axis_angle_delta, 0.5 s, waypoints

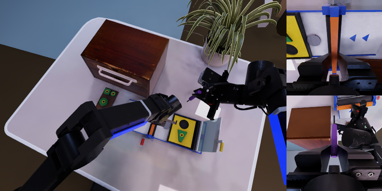R 484 -121 308, 11 73 -68, -99 15 1, 13. L 413 -7 97, 22 4 -98, 0 100 4, 13. Camera 225 -25 803, 36 14 -92, 32 -95 -2

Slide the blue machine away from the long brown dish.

right position: 0.0 0.0 0.0; rotation: -0.28 0.94 0.18 0.1; gripper: 0.0
left position: -0.1 -0.2 0.1; rotation: -0.98 0.11 -0.17 0.4; gripper: 3.7
